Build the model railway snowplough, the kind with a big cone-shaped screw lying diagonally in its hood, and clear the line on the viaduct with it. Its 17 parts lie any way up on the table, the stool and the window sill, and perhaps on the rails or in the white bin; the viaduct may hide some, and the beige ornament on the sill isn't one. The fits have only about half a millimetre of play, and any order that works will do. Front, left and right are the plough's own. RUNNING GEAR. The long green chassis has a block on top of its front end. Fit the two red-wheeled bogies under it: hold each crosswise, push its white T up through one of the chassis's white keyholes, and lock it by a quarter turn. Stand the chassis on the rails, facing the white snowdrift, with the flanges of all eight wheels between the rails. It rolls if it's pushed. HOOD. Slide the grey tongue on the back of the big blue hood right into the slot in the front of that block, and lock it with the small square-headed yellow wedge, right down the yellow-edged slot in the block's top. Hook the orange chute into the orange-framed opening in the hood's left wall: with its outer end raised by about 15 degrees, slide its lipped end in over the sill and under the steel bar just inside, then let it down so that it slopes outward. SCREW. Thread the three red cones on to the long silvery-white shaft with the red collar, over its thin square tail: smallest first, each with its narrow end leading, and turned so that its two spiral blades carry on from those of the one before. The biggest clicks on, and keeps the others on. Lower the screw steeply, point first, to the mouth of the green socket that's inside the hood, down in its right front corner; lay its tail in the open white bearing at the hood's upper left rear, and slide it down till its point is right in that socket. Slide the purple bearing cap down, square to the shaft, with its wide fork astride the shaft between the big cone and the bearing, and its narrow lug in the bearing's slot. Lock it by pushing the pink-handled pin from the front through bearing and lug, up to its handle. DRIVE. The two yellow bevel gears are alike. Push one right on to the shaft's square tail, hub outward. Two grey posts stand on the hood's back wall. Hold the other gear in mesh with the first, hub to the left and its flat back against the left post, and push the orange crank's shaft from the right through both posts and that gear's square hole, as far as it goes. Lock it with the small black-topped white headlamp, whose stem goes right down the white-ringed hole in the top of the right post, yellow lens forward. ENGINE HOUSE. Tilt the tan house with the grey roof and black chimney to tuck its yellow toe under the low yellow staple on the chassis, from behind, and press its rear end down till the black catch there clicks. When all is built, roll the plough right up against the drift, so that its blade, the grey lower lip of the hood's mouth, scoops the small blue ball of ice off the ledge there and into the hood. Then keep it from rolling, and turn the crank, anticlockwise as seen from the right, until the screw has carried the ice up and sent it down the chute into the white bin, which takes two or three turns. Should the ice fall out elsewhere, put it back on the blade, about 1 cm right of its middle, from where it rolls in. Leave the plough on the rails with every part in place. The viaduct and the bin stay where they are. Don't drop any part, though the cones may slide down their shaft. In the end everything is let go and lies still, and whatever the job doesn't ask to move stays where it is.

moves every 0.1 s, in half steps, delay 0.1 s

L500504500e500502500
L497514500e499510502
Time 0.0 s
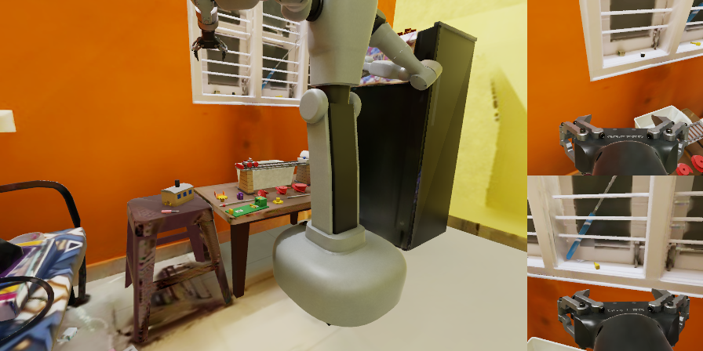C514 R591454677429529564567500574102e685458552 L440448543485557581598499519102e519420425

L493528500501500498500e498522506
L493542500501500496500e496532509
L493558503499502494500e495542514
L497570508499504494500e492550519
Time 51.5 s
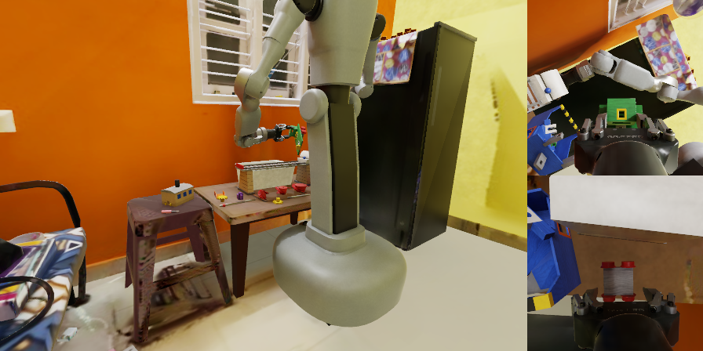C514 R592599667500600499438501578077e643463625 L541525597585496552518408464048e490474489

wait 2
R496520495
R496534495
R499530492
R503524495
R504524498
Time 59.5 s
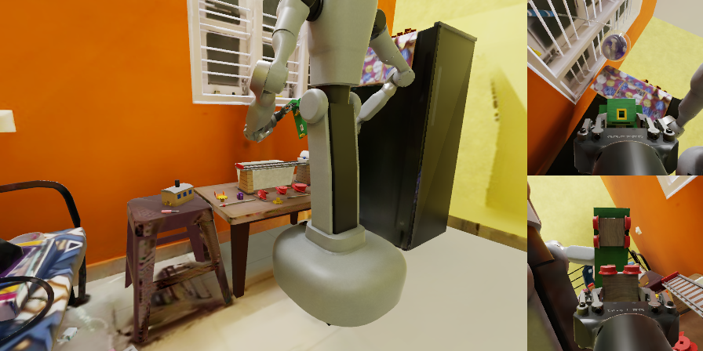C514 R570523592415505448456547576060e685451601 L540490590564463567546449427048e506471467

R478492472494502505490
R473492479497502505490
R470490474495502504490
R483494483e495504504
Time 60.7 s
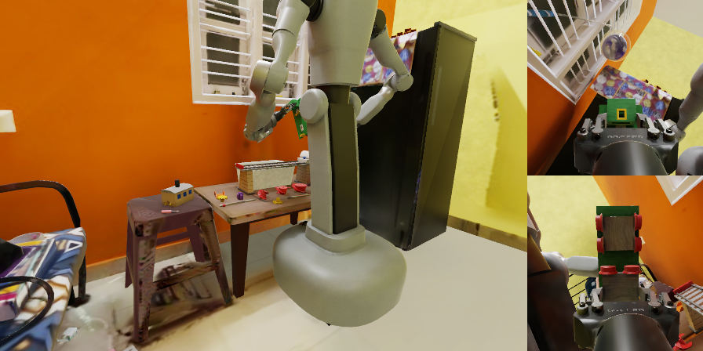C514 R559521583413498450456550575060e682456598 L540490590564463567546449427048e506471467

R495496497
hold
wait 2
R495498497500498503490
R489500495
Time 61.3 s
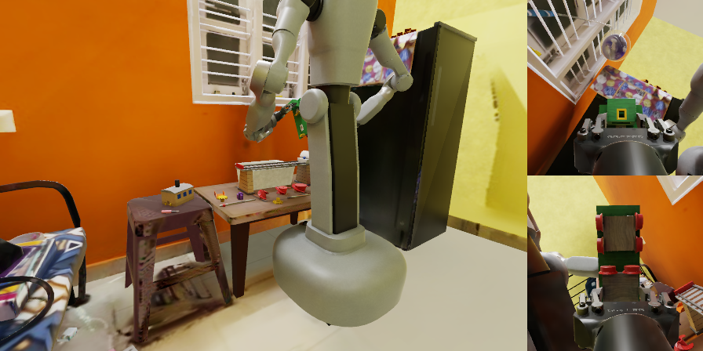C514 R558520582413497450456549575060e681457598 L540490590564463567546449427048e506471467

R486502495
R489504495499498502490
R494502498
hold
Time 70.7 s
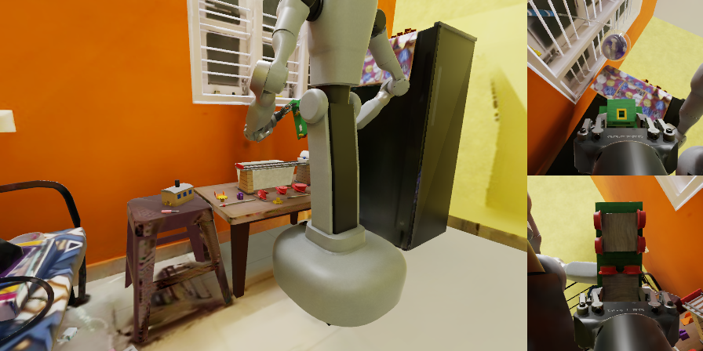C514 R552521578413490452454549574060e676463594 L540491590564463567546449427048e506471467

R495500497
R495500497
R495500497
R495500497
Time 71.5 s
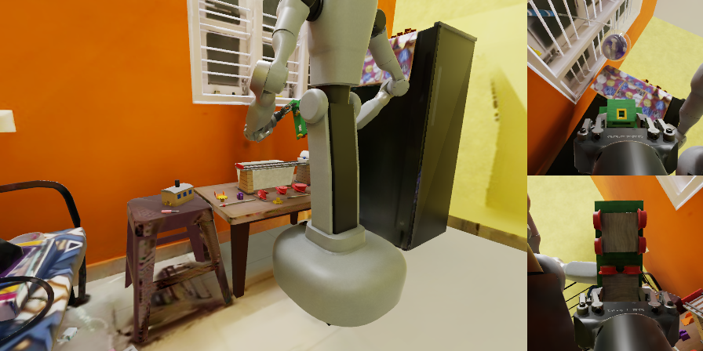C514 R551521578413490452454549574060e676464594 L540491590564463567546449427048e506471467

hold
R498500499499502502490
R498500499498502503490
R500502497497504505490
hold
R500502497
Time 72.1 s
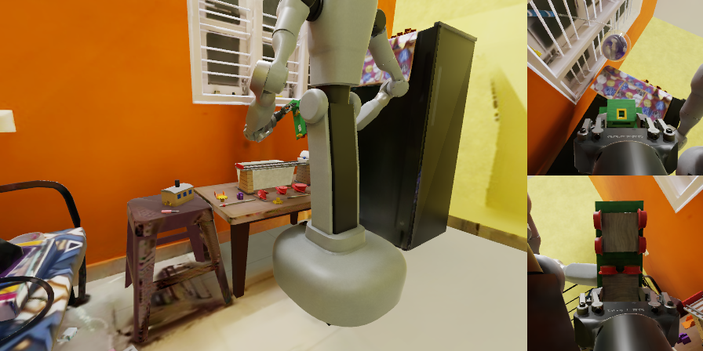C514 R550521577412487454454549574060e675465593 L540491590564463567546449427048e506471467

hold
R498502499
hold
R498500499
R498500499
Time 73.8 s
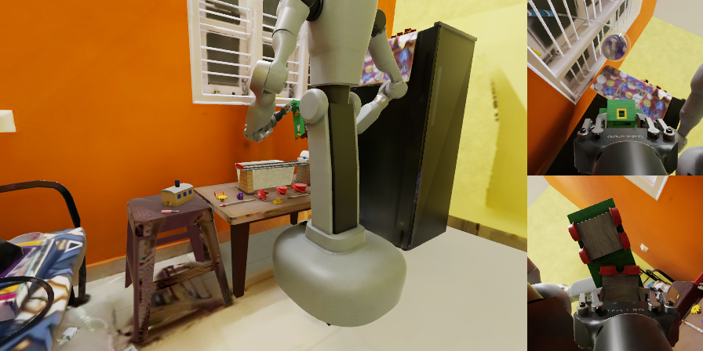C514 R549521576412483456460577550060e673467592 L540490590564463567546449427048e506471467

R503500502472494485490
R503500502470494484490
R503498502469494485490
R503500502469494485490
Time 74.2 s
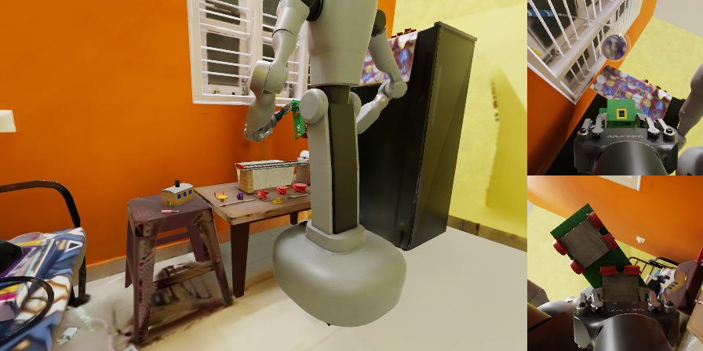C514 R549521575412483456468591528060e673466593 L540490590564463567546449427048e506471467

R502500504469494485490
R502500504470492486490
R504500505470494486490
R504500505469494485490
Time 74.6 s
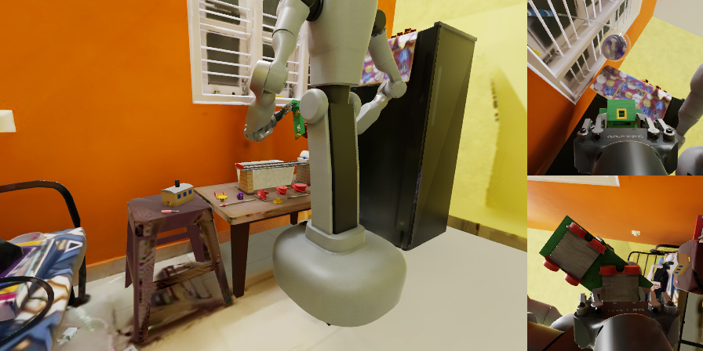C514 R549521575412482456478597504060e673466594 L540490590564463567545449427048e506471467

R503500502469494485490
R502500504469494485490
R504500505469494485490e500490524
R504500505470494484490e498486533
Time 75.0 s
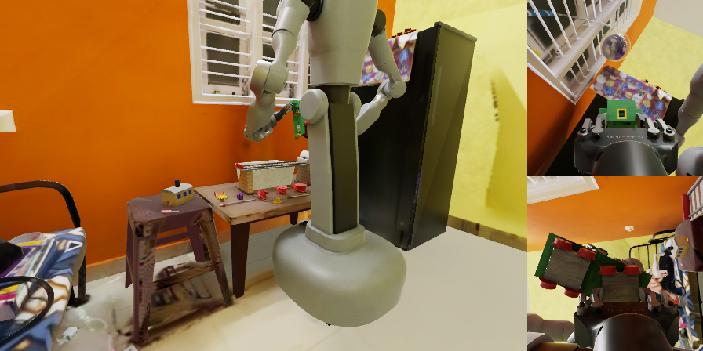C514 R550521575412481456489597479060e673466595 L540490590564463567545449427048e506471467

R505500503470492484490
R505500503470492486490
R504500505470494486490
R502500504470494484490e474470587
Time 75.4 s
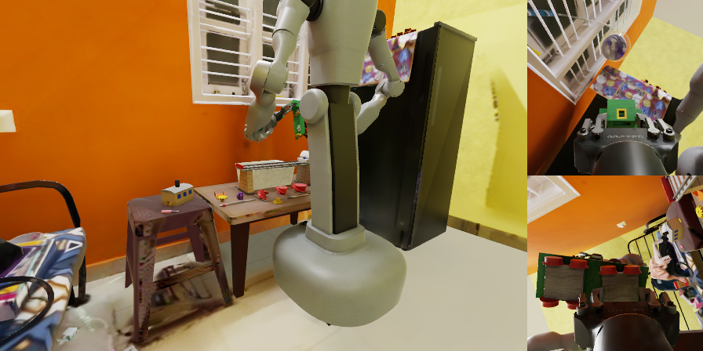C514 R550520575412481456502590457060e672464600 L540490590564463567545449427048e506471467

R503500502484494491490
R503500502
R502500504
R502500504
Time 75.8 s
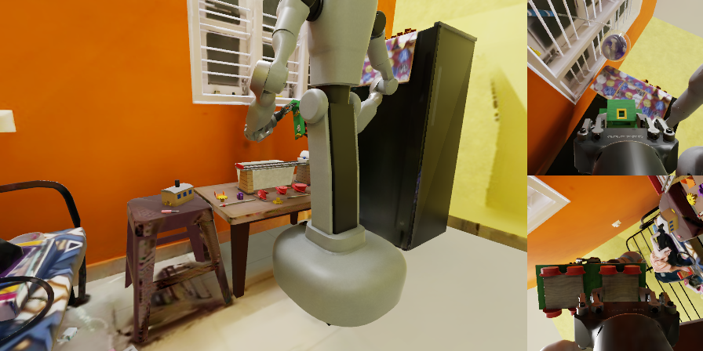C514 R550520575412481456508585448060e669461610 L540490590564463567545449427048e506471467

R502500504
R502500504
R502500504
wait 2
R500500503500502500514
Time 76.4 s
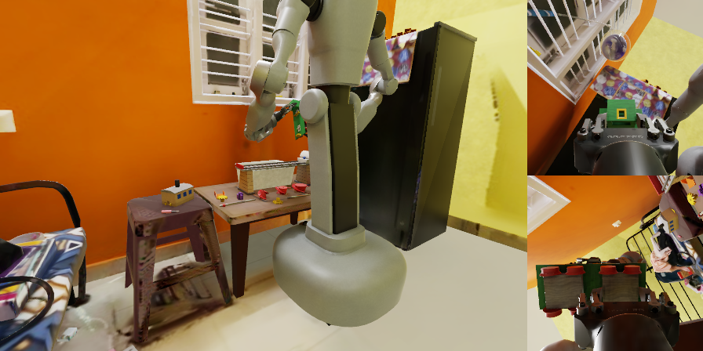C514 R550520575412481456508585448060e669461610 L540490590564463567545449427048e506471467

R500500503500502500513
R500500503500500500511
hold
hold
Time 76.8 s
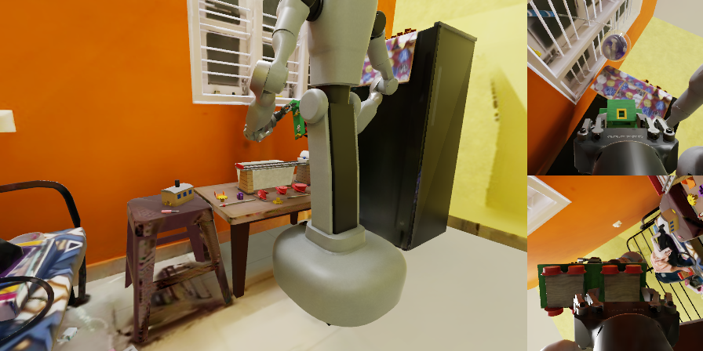C514 R550520575412481456507585448071e669461610 L539491590564463567546449427048e506471467

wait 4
R513502507
R526504511
R522506511
R520508510e494484530
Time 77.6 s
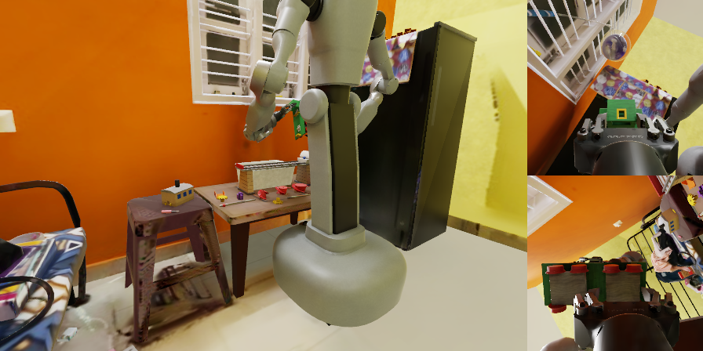C514 R553520577412481456507585448071e669460611 L540491590564463567546449427048e506471467

R520504510e489482536
R523508509
R517506507
R515506506
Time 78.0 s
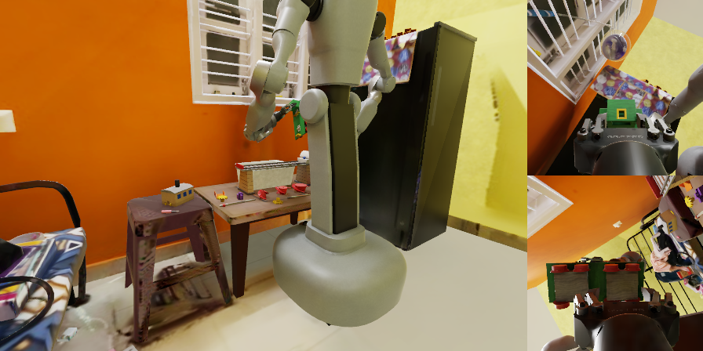C514 R557521579412481456507585448071e668458615 L540491590564463567546449427048e506471467

R515504506e490488525
R515504506e489486529
R517504504
R509504504
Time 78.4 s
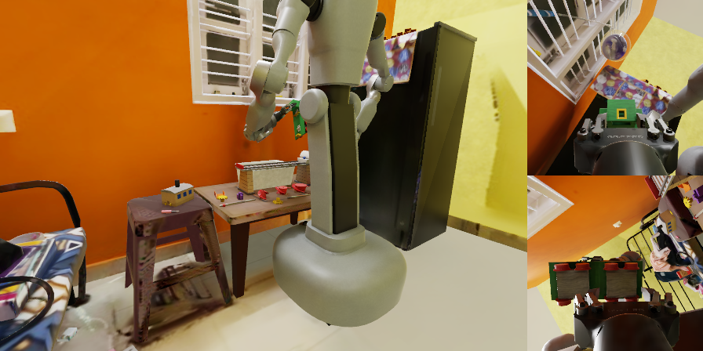C514 R559522580412480456507585448071e667457618 L540491590564463567546449427048e506471467

R506504502
hold
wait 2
R496504502507502500508 L493510503498502506490
R492510504514502500508 L488520506498504513490
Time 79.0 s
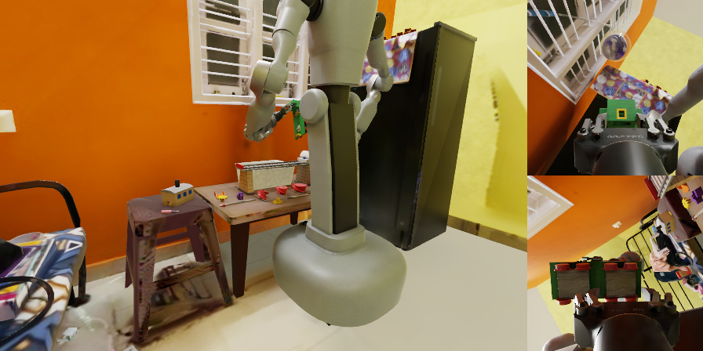C514 R560522580412481456507586449072e667456618 L540491590565463567546449427048e505471467

R489510505517502500506 L482524512496504517490
R488508506517502500500 L482526512496504517490e446484511
R491504506513502502500e492492519 L485520507496502512490e447482509
R490506507513502502500e489492519 L485522507495502514490
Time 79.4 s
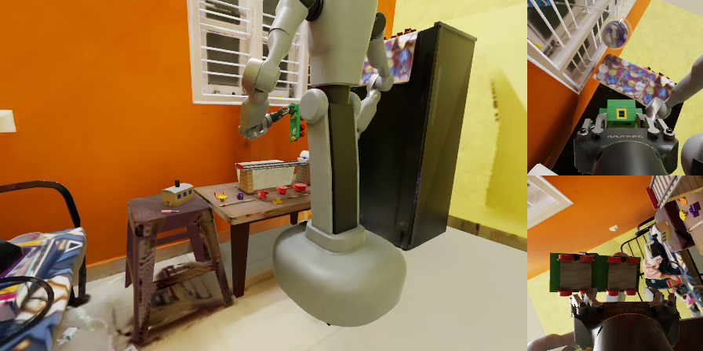C514 R558525581411486456507591459079e667456619 L537495591571472565549452427048e498469469

R490510503514500500500 L487524508496504517490
R489510502517502500500 L482522512496504517490
R489508502517502500500 L482524512497504515490
R491504506513502502500 L487522508496504512490e464486513
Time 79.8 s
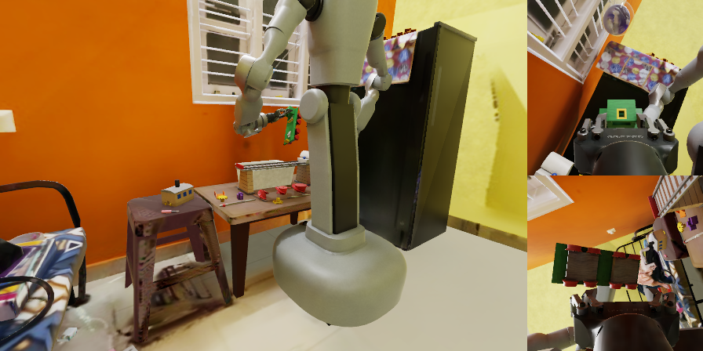C514 R557527582411491455506595470079e666455621 L534500593575482564552456427048e492467471

R491504506513502502500 L484520508495502514490e459482513
R488508506516502502500 L483524507496504517490
R488508506517502500500 L486522510498504516490
R487508508517502500500 L482524512496504517490
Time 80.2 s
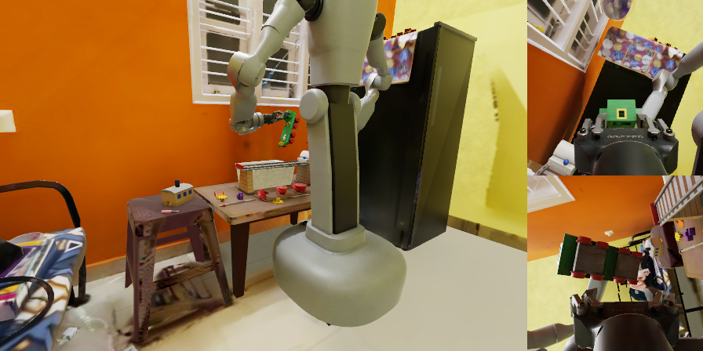C514 R555529582411496455505598480079e666454621 L532504594578492562554460426048e486465473

R491504506513502502500 L484522508495502514490e473486510
R491506506513502502500 L483518510498502513490
R489510505516502502500 L484522508497504515490
R487508505516502502500 L479524512496502517490
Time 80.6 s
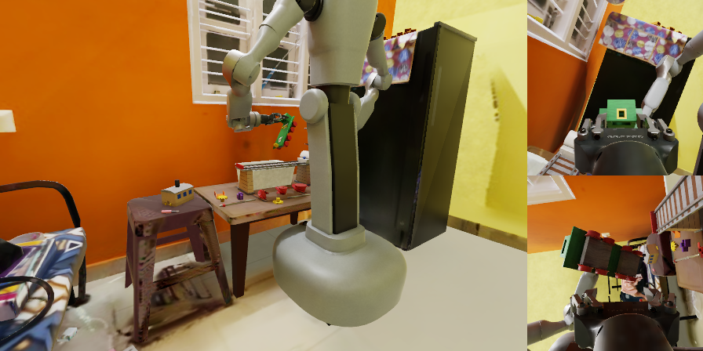C514 R553532584410500456504600491079e666454621 L530508596581502559556464425048e481463476

R487508505516502502500 L479526512496502517490
R489504505514502500500 L486520510498504513490
R489504505514502500500 L484518508498502513490
R488506506516502502500 L480524508496502517490
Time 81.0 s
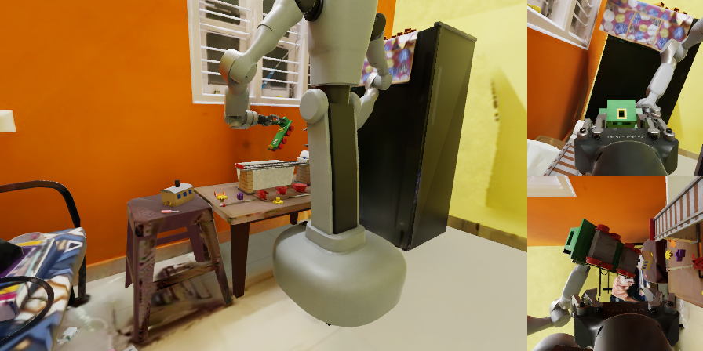C514 R551534584410505458504600503079e666454622 L527513598581512557557468425048e478462478

R487508508516504502500 L480524510496504517490e477488515
R487508508516504502500 L482520514497504515490
R490506503513502502500 L483518510498502513490
R492506501513502502500 L483520507497502515490
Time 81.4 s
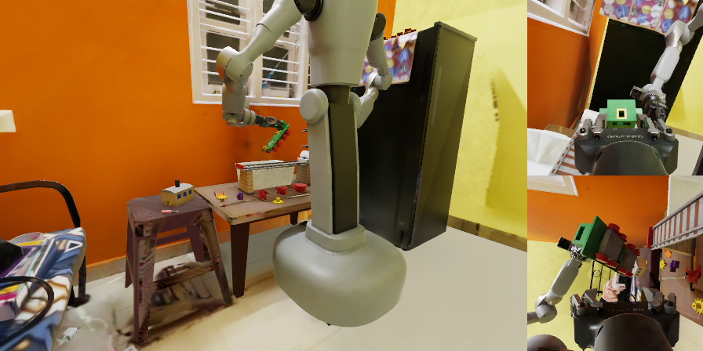C514 R549536586409509460503599515079e667454622 L524518600581522554558473424048e475460481

R489508502514502500500 L481524509496504517490
R487508501516502502500 L481520513496504517490
R486508502516502502500 L481522513496502517490
R489506502512502501500 L484518508498502513490
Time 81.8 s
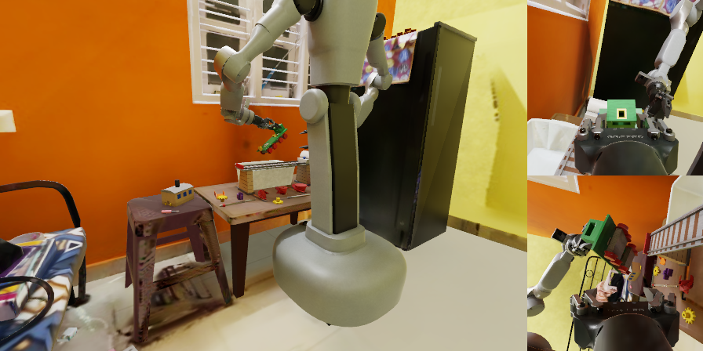C514 R548539587408513463503596526079e666454622 L521522601580533551559477423048e473459484

R489504502512502501500 L486516510498502513490
R488508503516502502500 L483522510497502515490
R486508502516502502500 L479522512498504516490
R486506502516502502500 L479522512497504518490
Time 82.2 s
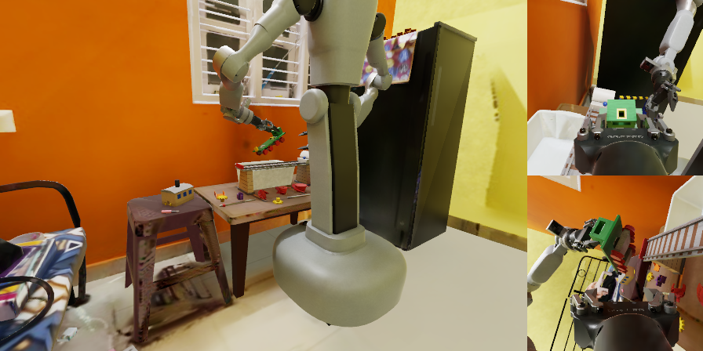C514 R546541588408517465503593537079e666454621 L518527602577542548559481421048e471459486

R487504501513502502500 L484518513496502512490
R489504502512502501500 L487516511496502512490
R489508502514502500500 L483522510497504515490
R487508501516502502500 L482522512498504516490
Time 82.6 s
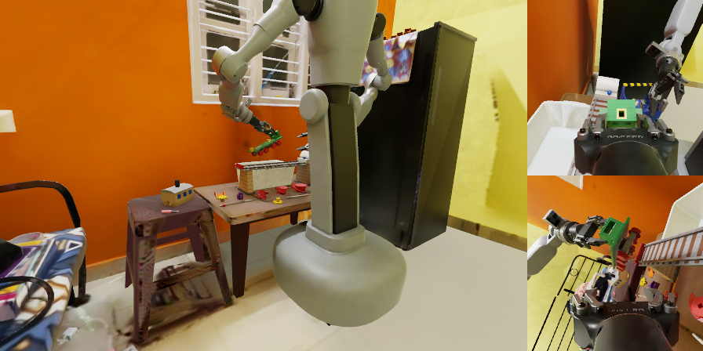C514 R544543589407520469503588547079e666454621 L515531604573552544558485420048e469459489

R487508501516502502500 L481522513497502518490
R490506497512502501500 L486518510498502513490
R491508499512502501500 L486514512499502512490
R490508497514502500500 L484520513497502515490
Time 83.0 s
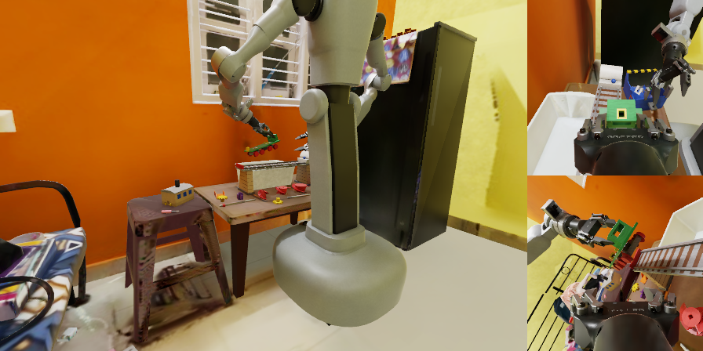C514 R542544591407523472503582557079e665455621 L512536606568560541558490419048e468458492

R490510497516502502500 L481522513496504517490
R490508497516500502500e501510488 L482522514497504518490
R491510499512500501500 L485516511498502513490
R489508505512504501500 L487518508497502510490
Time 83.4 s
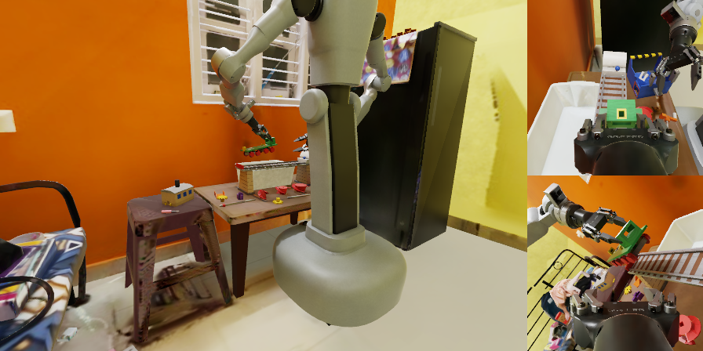C514 R540547591406525475503575566079e665456620 L509540607562569537556494417048e467458496

R488510503516504502500 L487522511499502512490
R487510501517502500500 L485526511498502513490
R487512501517502500500 L483526510496502512490
R491504499509502501500 L489514509499500509490
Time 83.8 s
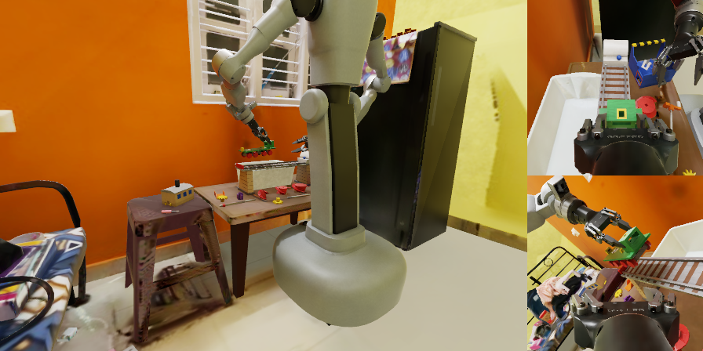C514 R538549593406528481504566575079e664458619 L507545609557575534554498416048e467459499

R490506500512502501500 L491518506
R489512502519502501500 L492526504499502504490
R487512501519502501500 L490532503
R490512500514502500500e502516480 L489524505499500504490
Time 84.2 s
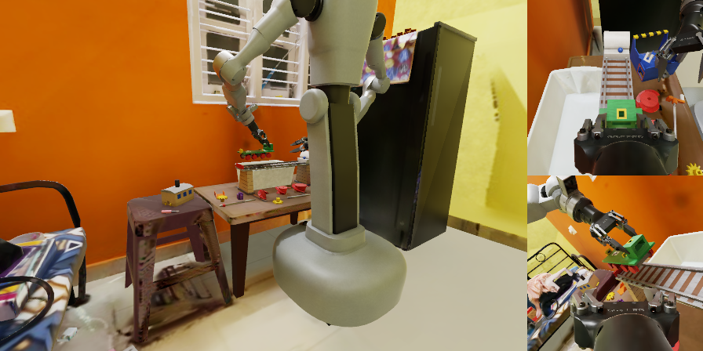C514 R536551594405529485505557582079e663459619 L506549609554577533553499415048e468460501

R490512500516502502500e504518473 L490526503
R488514506519504501500 L494528505
R485512507519504501500 L493530503
R488510503516504502500 L492526501
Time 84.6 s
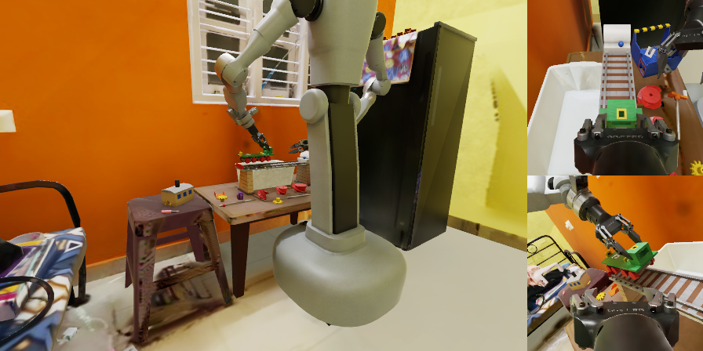C514 R534553595405530491505545589079e662462615 L506554610553578533553499415048e469461503

R486514502522504501500 L492516501
R483520503529504501500e494526467 L496506502
R486516500520502502500e498524464 L496502502
R487518505520506500500 L496502502
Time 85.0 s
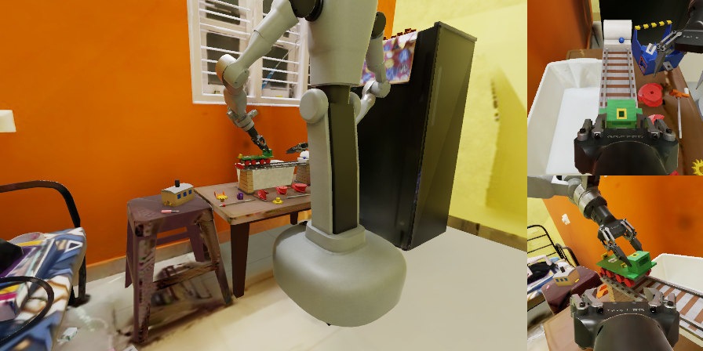C514 R531556596405530497506529596079e660465612 L506557610553578533553499415048e470462504

R484520513529506501500 L496502502
R485512504520504502500 L496500502
R487516505522504501500
R485518507526504501500e488524465
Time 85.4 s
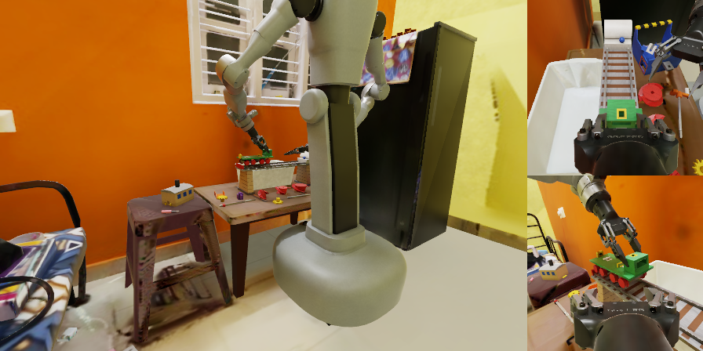C514 R528559598404529506509511599079e657469608 L505557610553578533553499415048e470462504

R484516501520504502500e488524462
R490518507519506501500
R489516509520504500500
R488514506519502501500
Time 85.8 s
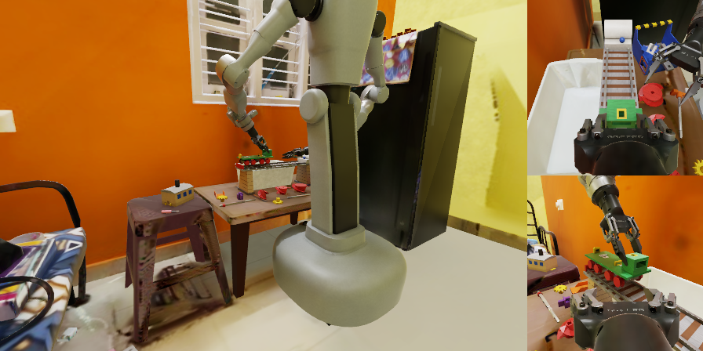C514 R525562599404526512511494599079e654473603 L505557610553578533553499415048e470462504

R489512505516502502500
R492514504514504500500
R493512503513504499500e490514476
R492510501513502499500e492512477
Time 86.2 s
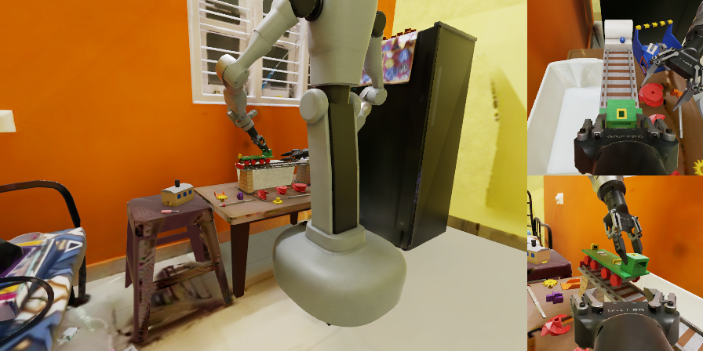C514 R523564600404524516512482598079e651476600 L505557610553578533553500415048e470462504

R494508505512504501500
R494508505510504500500
R494508501509502501500
R496506502506502502500
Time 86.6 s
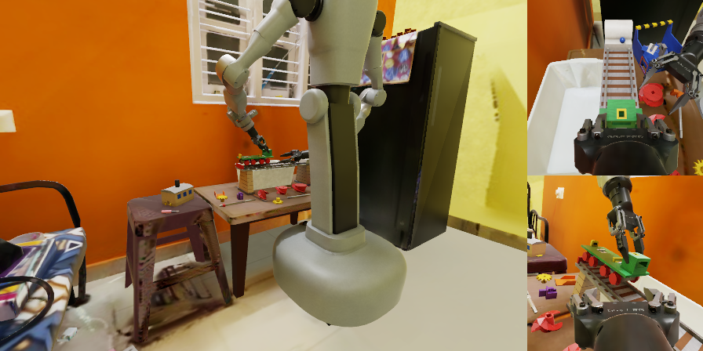C514 R522566601405522520513473595079e649478597 L505557610553578533553500415048e470462504

R496508502506502499500
R494506501508502499500
R494506501510502500500
R494508501509502501500
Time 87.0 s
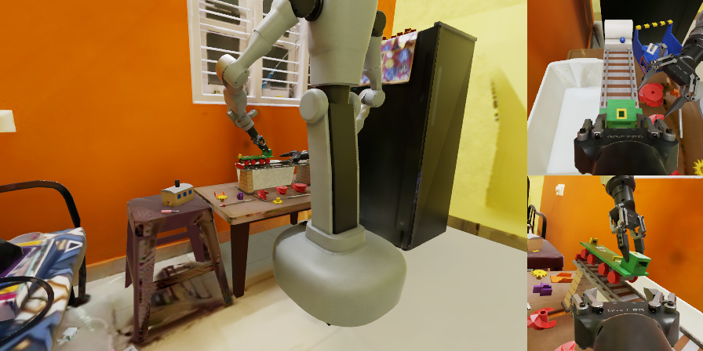C514 R521567602405521522514467593079e646479596 L505557610553578533553500415048e470462504

R496510499509502501500
R494508498510500500500
R494508498510500500500
R494506501507502500500
